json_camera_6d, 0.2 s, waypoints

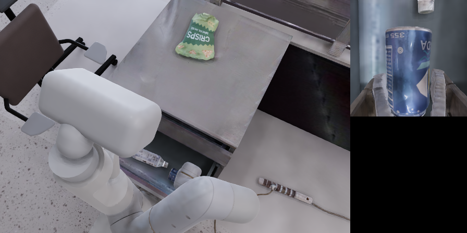R 35 313 1360, -6 22 97, 42 -88 22, 60. Camera 970, 0 -42 -91
{"arm": {"position": [0.035, 0.313, 1.360], "rotation": [-0.907, -0.420, 0.036, 0.417, -0.881, 0.224], "gripper": 0.060}}

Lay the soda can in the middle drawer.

{"arm": {"position": [0.029, 0.328, 1.379], "rotation": [-0.880, -0.475, -0.012, 0.463, -0.862, 0.208], "gripper": 0.049}}
